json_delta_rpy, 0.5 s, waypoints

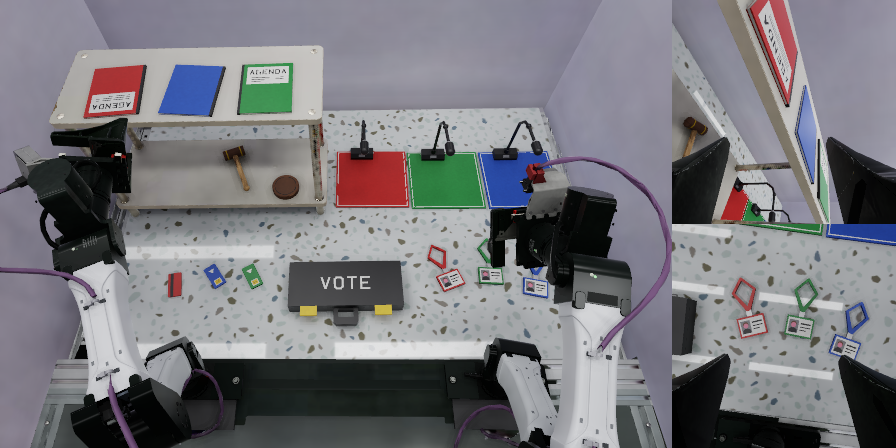R 199 -311 237, 73 10 -68, 13 -99 0, 87. L 340 384 358, 97 20 -10, 16 -27 95, 81. Camera -176 -5 964, 49 2 -87, 0 -100 -2

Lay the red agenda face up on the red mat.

{"right": {"position": {"x": -0.4, "y": 0.9, "z": 1.0}, "rotation": {"roll": 0.0, "pitch": -0.4, "yaw": 0.0}}, "left": {"position": {"x": 2.2, "y": 21.7, "z": 3.1}, "rotation": {"roll": -2.9, "pitch": -1.2, "yaw": 3.8}, "grip": 0.93}}
